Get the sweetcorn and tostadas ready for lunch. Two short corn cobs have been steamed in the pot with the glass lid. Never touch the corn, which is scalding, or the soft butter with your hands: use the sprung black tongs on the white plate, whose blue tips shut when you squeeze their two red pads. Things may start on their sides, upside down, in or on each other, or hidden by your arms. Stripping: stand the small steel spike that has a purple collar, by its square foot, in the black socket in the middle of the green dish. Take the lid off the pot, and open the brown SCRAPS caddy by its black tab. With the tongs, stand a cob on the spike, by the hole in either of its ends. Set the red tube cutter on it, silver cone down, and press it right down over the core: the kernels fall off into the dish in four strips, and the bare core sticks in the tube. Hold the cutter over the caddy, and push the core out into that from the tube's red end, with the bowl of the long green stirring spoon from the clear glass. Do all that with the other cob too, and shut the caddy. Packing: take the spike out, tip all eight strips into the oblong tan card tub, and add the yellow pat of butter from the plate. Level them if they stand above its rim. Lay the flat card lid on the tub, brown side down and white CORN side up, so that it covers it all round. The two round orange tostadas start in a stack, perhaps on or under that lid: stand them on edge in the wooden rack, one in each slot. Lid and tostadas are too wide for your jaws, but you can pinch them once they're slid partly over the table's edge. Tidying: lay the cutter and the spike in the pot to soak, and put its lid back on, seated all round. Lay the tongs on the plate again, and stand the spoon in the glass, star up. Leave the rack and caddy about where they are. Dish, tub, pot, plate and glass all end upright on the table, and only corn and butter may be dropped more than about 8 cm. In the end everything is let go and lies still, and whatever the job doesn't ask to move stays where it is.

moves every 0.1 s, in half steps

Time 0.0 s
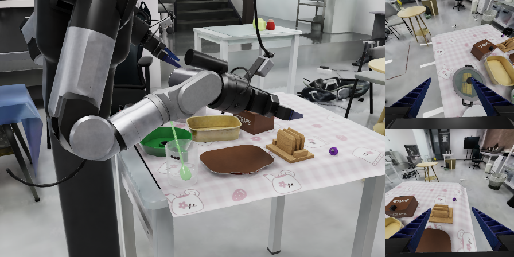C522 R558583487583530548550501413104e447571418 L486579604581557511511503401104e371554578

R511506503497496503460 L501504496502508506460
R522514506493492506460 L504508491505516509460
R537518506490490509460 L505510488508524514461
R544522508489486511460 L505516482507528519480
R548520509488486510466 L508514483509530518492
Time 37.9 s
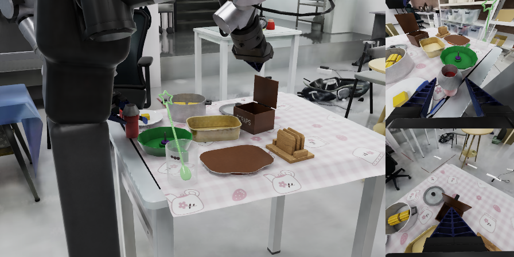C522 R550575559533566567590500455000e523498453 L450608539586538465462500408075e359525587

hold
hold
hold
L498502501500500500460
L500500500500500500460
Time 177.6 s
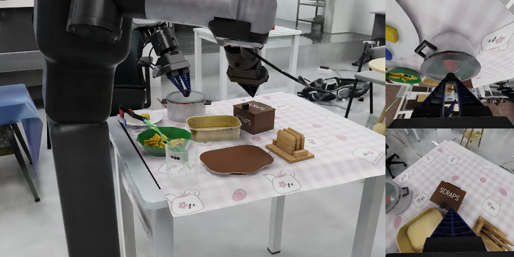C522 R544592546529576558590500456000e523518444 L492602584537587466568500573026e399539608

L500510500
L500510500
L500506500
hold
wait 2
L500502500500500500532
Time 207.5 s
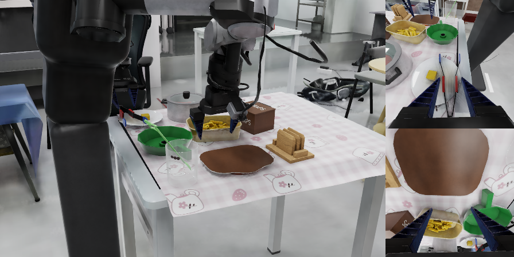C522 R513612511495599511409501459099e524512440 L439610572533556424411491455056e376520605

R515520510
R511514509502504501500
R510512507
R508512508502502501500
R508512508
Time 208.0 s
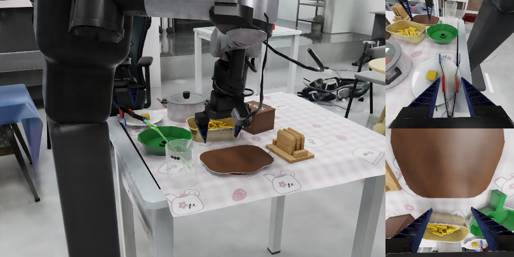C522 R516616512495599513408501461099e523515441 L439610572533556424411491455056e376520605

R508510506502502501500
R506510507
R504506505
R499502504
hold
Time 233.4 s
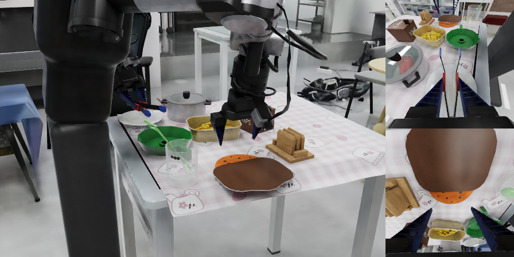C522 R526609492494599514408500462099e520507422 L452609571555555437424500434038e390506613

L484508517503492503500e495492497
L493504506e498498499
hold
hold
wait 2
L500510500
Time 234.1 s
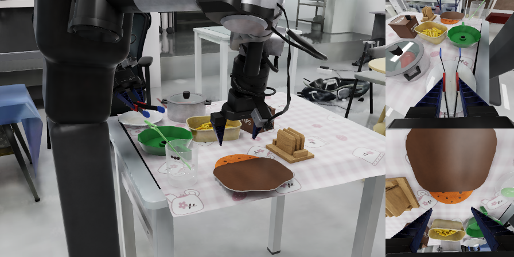C522 R526609492494599514408500462099e520507422 L450610573556557439426500433038e390506612

L500520500
L500520500
L501518502
L501514502
L501512502
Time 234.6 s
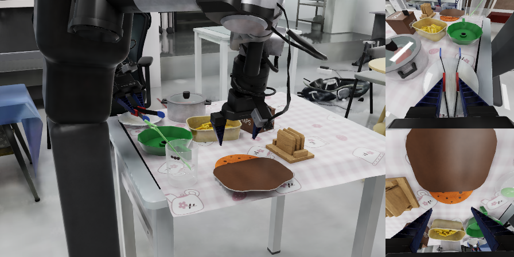C522 R526609492494599514408500462099e520507422 L450615573556556439426500433038e389511612

L500510500
L500510500
L500510500
L501508502
L501504502
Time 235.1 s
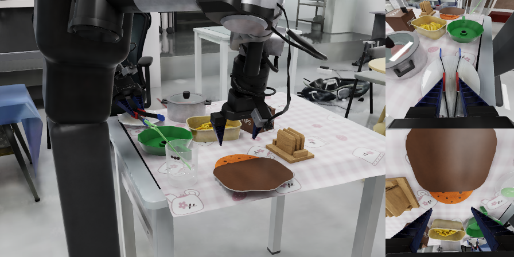C522 R526609492494599514408500462099e520507422 L450617573556556439426500433038e388513612

hold
hold
hold
L500500500501500502518
L500500500501500502518
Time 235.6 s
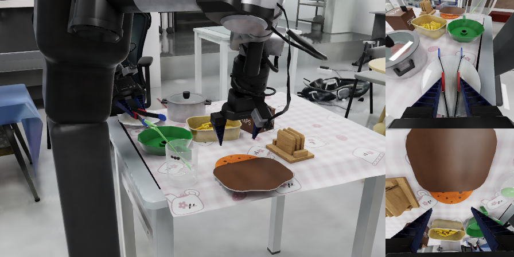C522 R526609492494599514408500462099e520507422 L450617573556557439426500432050e389513612

L501500498500500500510
L501500498
hold
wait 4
L500480500
L500462500
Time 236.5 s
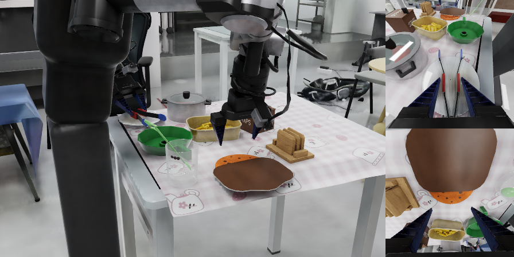C522 R526609492494599514408500462099e520507422 L450615573556557439426500432056e389510612

L498442501
L499430498
L499456496
L498488494
hold
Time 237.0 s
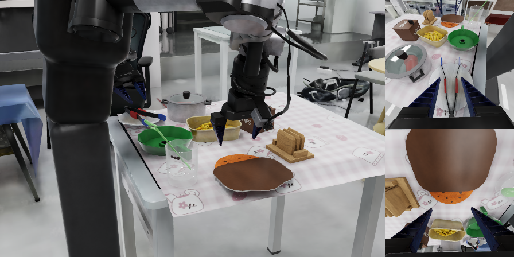C522 R526609492494599514408500462099e520506422 L450605573556557439426500432056e391499612

hold
R500482500501502502460
R500464500501502502460
R505440503501500498460
R501428502499498498464
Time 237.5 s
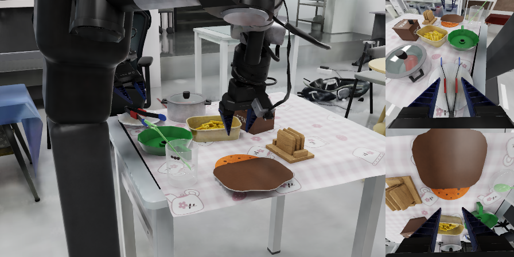C522 R526600492494599514407500463046e519503420 L450605573556557439426500432056e391499612

R501454504500500500476
R503486503502500499491
hold
hold
hold
R499502496499504502500e499502498
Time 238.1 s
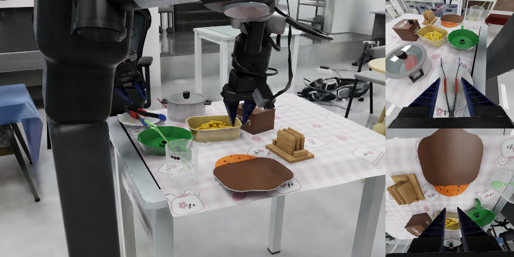C522 R526596492494599514407500463030e518501419 L450605573556557439426500432056e391499612

R503508487498516507500e498508492
R508516471494534514500e496514485
R512524455491552519500e492520479
R515530442488566524500e488526472
R512536426484576532500e485530469
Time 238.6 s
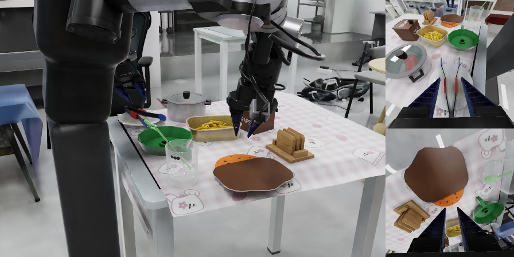C522 R528602482482598512402482506030e516505414 L450605573556557439426500432056e391499612

R509538414481586535500e482532466
R506540405477594538500e477532461
R500538396476600540500e474530460
R493536388472604541500e469526457
R488532383470604542500e467524457
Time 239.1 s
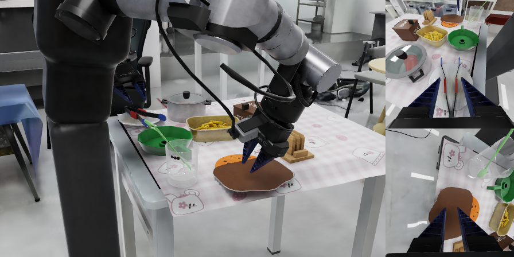C522 R528610459462591516448464578030e511512405 L450605573556557439426500432056e391499612

R483526382470602542500e465520458
R481520381470600540500e464516460
R478512384469596538500e464510462
R477506390471590537500e466506468
R478502398474582532500e469504471
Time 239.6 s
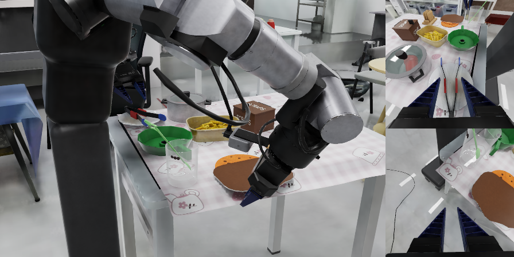C522 R522614427452580535549491587030e501516395 L450605573556557439426500432056e391499612

R480498408475574528500e470500475
R482492420478562525500e476498480
R485492438485548519500e481498485
R489494453489536513500e484498488
R494496473492522508500e492498492
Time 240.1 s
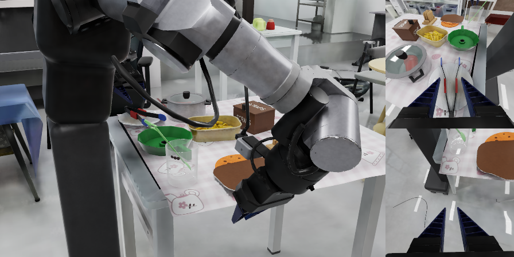C522 R518613410456578545582515555030e496516390 L450605573556557439426500432056e391499612

R499498490497508503500e497498497
hold
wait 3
R498502507502504501500e498502499
R491510527506514507500e496514499
R483520557511526516500e494530500
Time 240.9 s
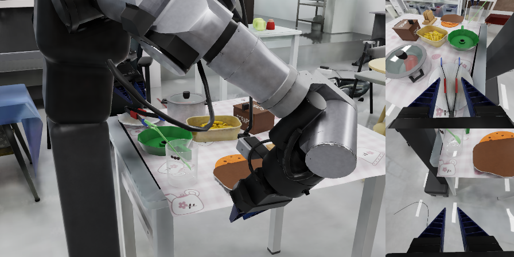C522 R517614414457575551586518547030e495518390 L450605573556557439426500432056e391499612

R478524583517538522500e490544503
R474524599521550529500e482554501
R474522607525560539500e474566503
R479518610528568546500e466572505
R485512602530572554500e456574506
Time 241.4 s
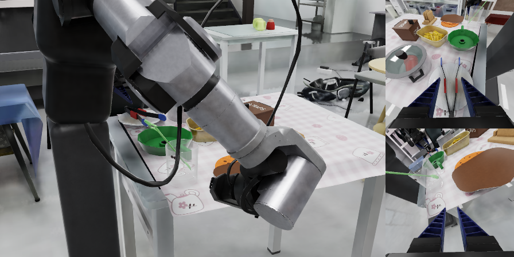C522 R511618442473546584590544505030e488533391 L450605573556557439426500432056e391499612

R494504591531574560500e444574507
R504500572535576565500e436570508
R514498548537576564500e430564509
R517502522535572565500e424556511
R523504500536568561500e422546511
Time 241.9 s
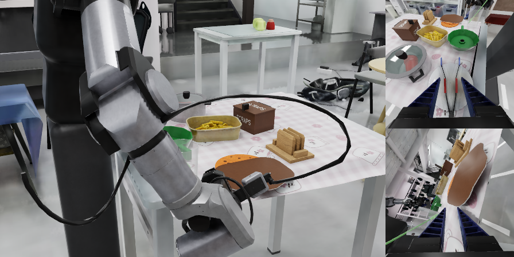C522 R515618456522512597539590480030e472550394 L450605573556557439426500432056e391499612

R521506479534564555500e427538514
R516510468532556547500e435528512
R511512464527546538500e446522513
R506510469520532528500e459514509
R502506479511520516500e474506505
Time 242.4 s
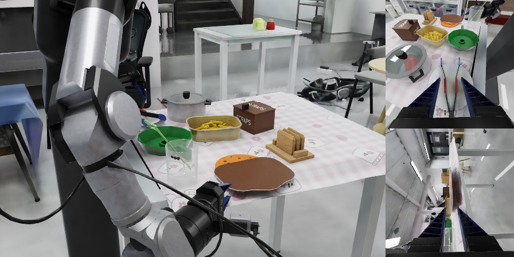C522 R518620449557504582499600496030e458557397 L450605573556557439426500432056e391499612

R501504489504508505500e490502501
hold
hold
hold
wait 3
R510500514
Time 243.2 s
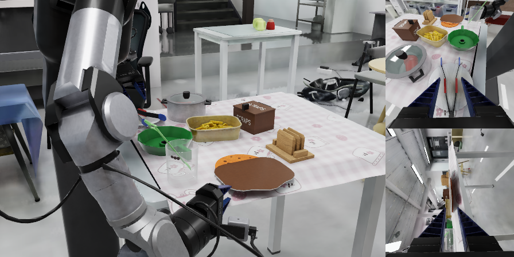C522 R519620449559504581498600497030e457557397 L450605573556557439426500432056e391499612

R519500524
R514496521
R511498518
R511500518
R511498518
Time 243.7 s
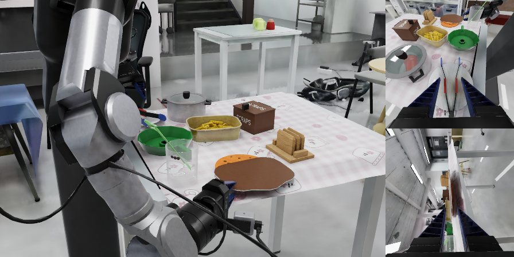C522 R522620454559504581497600497030e458557397 L450605573556557439426500432056e391499612

R508498514
R508498514
R508498514
R508498514
R507500510
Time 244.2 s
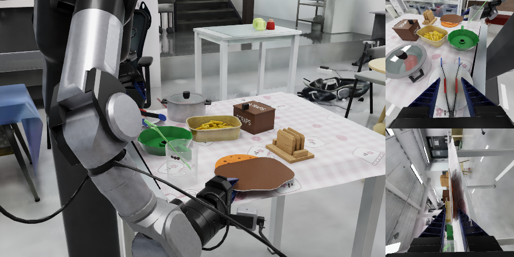C522 R524620457559504581498600497030e458558398 L450605573556557439426500432056e391499612

R504498505
R502500501
hold
hold
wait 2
R500500500500500500469
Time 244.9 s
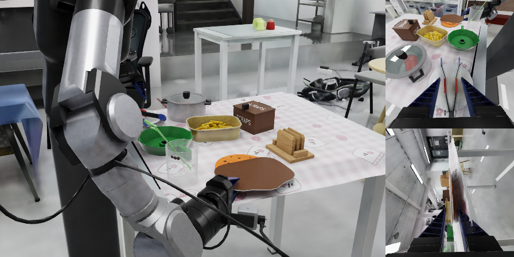C522 R524620457559504581498600497023e458558398 L450605573556557439426500432056e391499612

R500500500500500500469
R500500500500500500484
hold
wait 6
R501474502
R501448502499500498497
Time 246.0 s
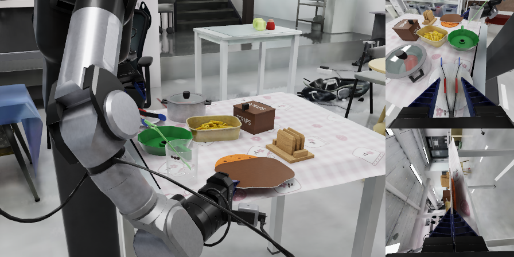C522 R524617458559505581497600496003e458556396 L450605573556557439426500432056e391499612

R498424521500488485497
R500416544499478475497
R503422549499476473497
R501432549499476473497
R502436551500474471497
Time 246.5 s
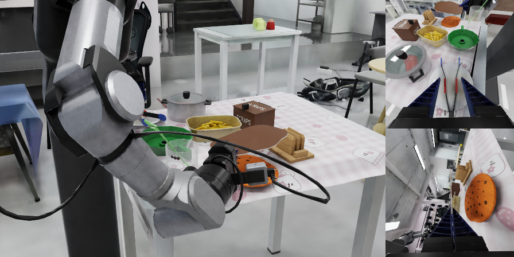C522 R524601468543497590518598495003e461548389 L450605573556557439426500432056e391499612

R504436551500474471497
R504436551498474471497
R502436551498474471497
R501434549501474473497
R501436549499474473497
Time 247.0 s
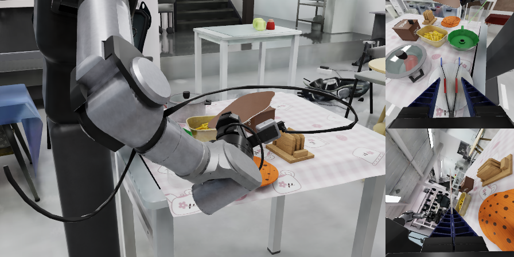C522 R524586481519492598543590499003e472544389 L450605573556557439426500432056e391499612

R500436550498474471497
R500438550498474471497
R500438550499474473497
R498438551499474473497
R496440551499472473497
